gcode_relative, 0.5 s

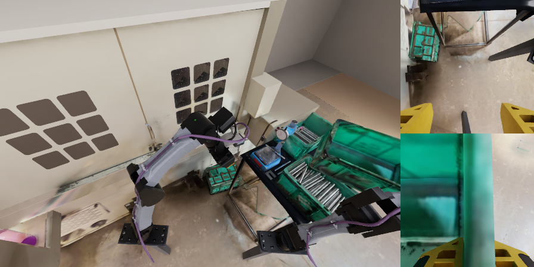R 165 -715 345, 56 -43 -70, -57 -82 5, 10. L 237 -31 315, 12 -44 -89, -89 -44 10, 54. Camera -123 56 858, 66 3 -75, 5 -100 1

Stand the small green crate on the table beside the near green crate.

T1 G91 G1 X52.7 Y-59.4 Z-69.6 A-2.2 B-1.8 C-14.2 S0.0
T2 G91 G1 X0.0 Y0.0 Z0.0 A0.0 B0.0 C0.0 S55.0
